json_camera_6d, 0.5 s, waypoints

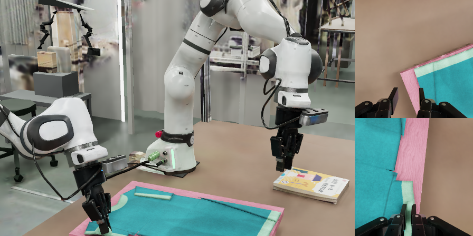R -186 286 1281, 30 95 -7, -22 0 -97, 12. L 299 135 1392, -7 99 16, -67 7 -74, 37. Camera 776, 0 -95 -30
{"right": {"position": [-0.186, 0.286, 1.281], "rotation": [0.927, -0.308, -0.213, -0.224, -0.003, -0.975], "gripper": 0.012}, "left": {"position": [0.299, 0.135, 1.392], "rotation": [0.740, 0.156, -0.654, -0.668, 0.069, -0.741], "gripper": 0.037}}

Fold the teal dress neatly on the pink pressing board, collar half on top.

{"right": {"position": [-0.172, 0.259, 1.276], "rotation": [0.967, -0.248, -0.058, -0.167, -0.449, -0.878], "gripper": 0.000}, "left": {"position": [0.299, 0.135, 1.392], "rotation": [0.736, 0.158, -0.658, -0.673, 0.067, -0.737], "gripper": 0.038}}
